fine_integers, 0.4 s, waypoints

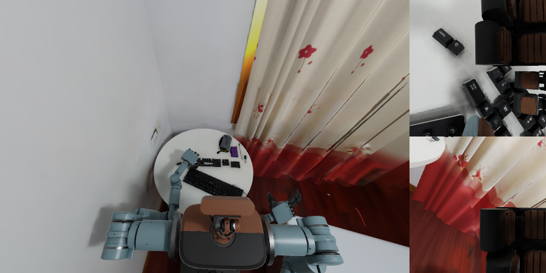R 276 -411 142, 78 1 -62, -4 100 -2, 144, tips -79 -43 124, -125 -204 92, -100 -217 87, -14 -82 62, 6 -92 53. L 568 167 36, -1 29 -96, 100 -8 -4, 40, tips -73 77 105, -77 126 112, -54 140 112, -12 82 61, 8 92 54. Camera -103 67 1176, 64 1 -77, 3 -100 1
27637,-41066,14170,-537,22416,-73,14434,-7865,-4254,12366,-12510,-20351,9216,-10041,-21697,8650,-1419,-8179,6170,551,-9176,5268,56757,16720,3580,-21375,-19680,-2777,4025,-7261,7702,10540,-7664,12611,11231,-5447,13953,11179,-1206,8223,6072,830,9202,5395

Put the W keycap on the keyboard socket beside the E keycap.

27638,-41063,14173,-537,22412,-70,14471,-7862,-4266,12363,-12551,-20410,9151,-10071,-21740,8599,-1419,-8179,6170,551,-9176,5268,56500,16757,2650,-21398,-19623,-2801,3968,-7276,7639,10595,-7607,12474,11188,-5447,13952,11179,-1207,8234,6097,829,9162,5283
